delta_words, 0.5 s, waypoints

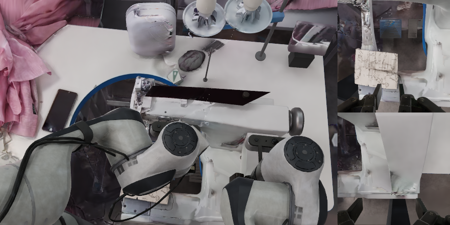R 227 966 165, 0 100 0, 100 0 -9, 87. L -3 1007 218, -6 100 4, 100 6 -7, 32. Camera 1200, 0 93 37, 100 0 0

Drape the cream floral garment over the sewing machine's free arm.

R right 0 tipaway 0 open 1 L up 7 near 12 tipnear 2 cw 1 tipright 3 close 1
